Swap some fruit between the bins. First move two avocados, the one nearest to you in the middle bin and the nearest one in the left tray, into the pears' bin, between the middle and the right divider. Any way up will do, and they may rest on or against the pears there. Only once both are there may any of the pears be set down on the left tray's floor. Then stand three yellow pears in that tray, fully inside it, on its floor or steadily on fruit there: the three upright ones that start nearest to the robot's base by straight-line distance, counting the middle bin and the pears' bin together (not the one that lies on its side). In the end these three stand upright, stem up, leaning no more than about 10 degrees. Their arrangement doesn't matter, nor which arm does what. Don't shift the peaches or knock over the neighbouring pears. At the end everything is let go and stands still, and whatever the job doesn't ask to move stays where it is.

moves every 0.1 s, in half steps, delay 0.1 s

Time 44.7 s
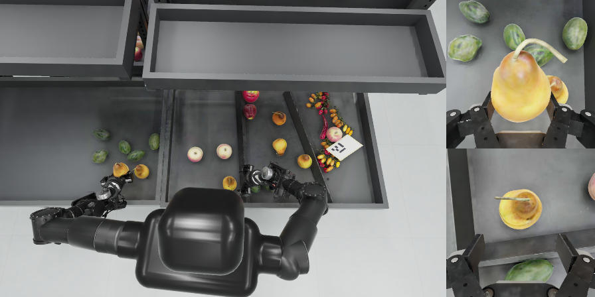C572 R525826316458591505509499600087e583723281 L378819322487581558402498481068e370715256

L447596502498476496490
L469590506501488498490
L492572504
L497556501
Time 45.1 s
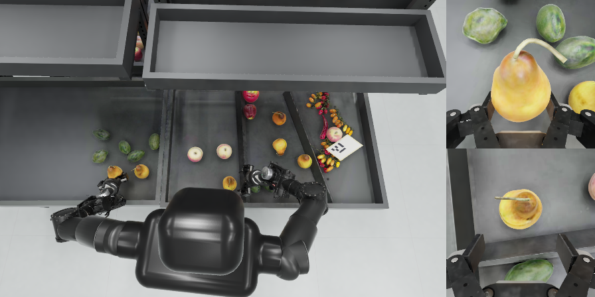C572 R525826315458591505509499600087e583723281 L368837322481582554406500466068e377729257

Re496488509 L502542504
Re495488511 L502538504
L502522504
L499506504
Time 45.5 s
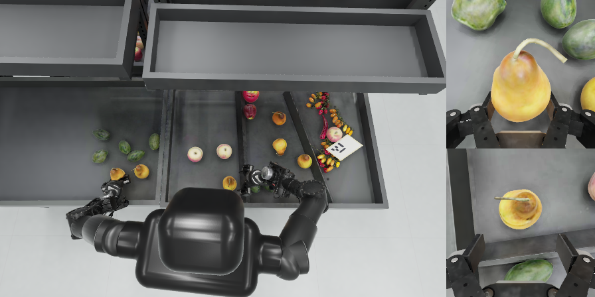C572 R525826316458591505509499600087e582722282 L367845322481582554406500466068e384737259

L499498504
L501498503
L502498504
L502498504
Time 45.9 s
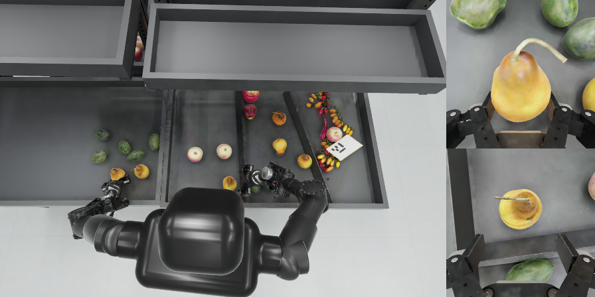C572 R525826315458591505509499600087e582722283 L367846322480582554406500466068e384737259

hold
hold
hold
R490522500 L499498502500500500520
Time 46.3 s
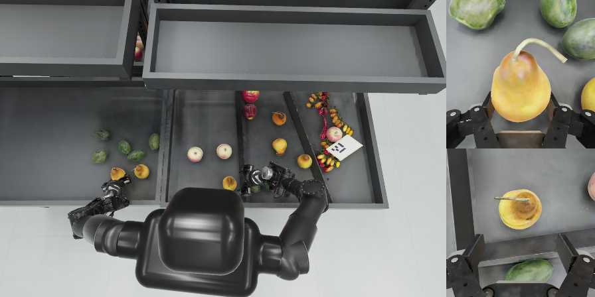C572 R525826316458591505509499600087e581723283 L368846322481581555406500466068e384737259

R477546501 L499500502500500500520
R471562497 L506478485500500500517
R471564497 L513456467
R476556496 L526440455499506502500
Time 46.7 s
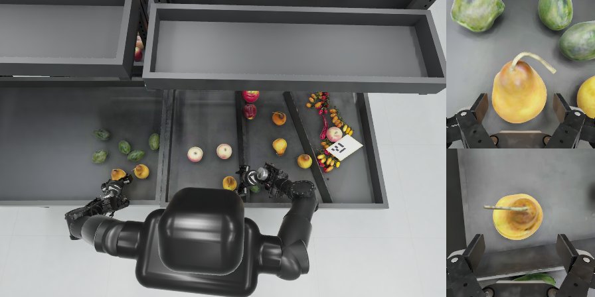C572 R520835317458591505509498600087e574729283 L369843321481581555406500466086e382734258

R477548494 L541432455499512502500
R483540496 L582438469501534503500
R485536494 L612446482503550507500
R493520495500500500460 L628454491503556507500
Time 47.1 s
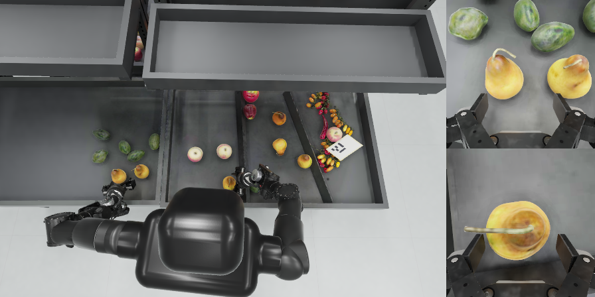C572 R516844317458591505509498600087e564736281 L381830315488580559401497483086e373723254

R499504494500500500460 L629458499503558507500
R504498498500500500460 L629458504504560508500
R505498496498500499460 L630458505504560508500e500496507
R503496499498500499460 L629458504503558507500e502500508
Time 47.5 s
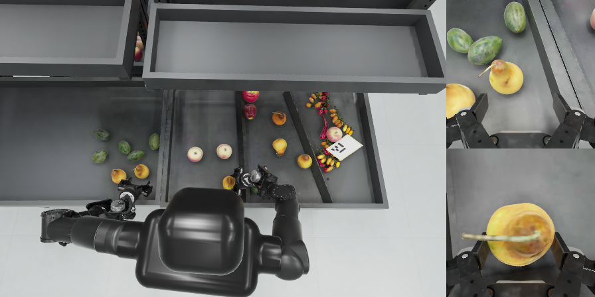C572 R515845316458590505509498600075e562737281 L408821315509578561404491526086e372720257

R501494498500500500460 L628458505504556505500
R500464500 L632458506505560506500
R500434500 L632456506505560506500
R479400510511494505490 L634454507505560506500
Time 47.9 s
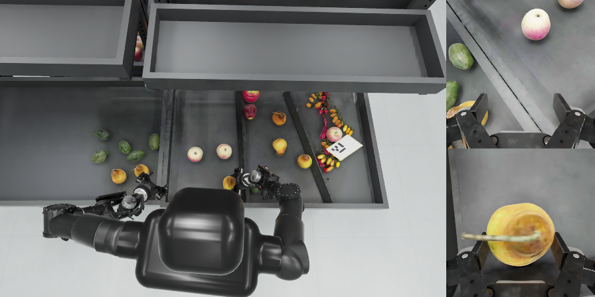C572 R516840316458591505509499600075e567733282 L434813315530578555424485564086e373720261

R455384515521490512490 L634454507505560506500
R437386517527486517490 L635454508505560506500e532520559
R433398519531486514490 L635454508505560506500e543520568
R442420513525488513490 L634452510507560505500
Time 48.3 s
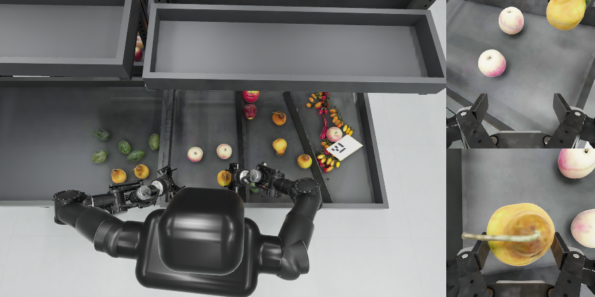C572 R506819319451586516503484599075e578723285 L460805315546580539459479589086e379723273

R454436510519490511490 L635452508507560505500
R481468506509494504490 L621488515505546506500
R493488503 L611518523505534503500
L578544517502518504500
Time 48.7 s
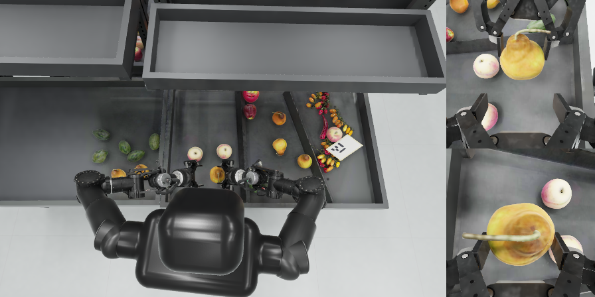C572 R499809321445581522499473596075e580719286 L485800316555580523495476597086e392725289

L552548516502506501500
L532548510e546518515
L526542508e540512513
L515522506500500500460
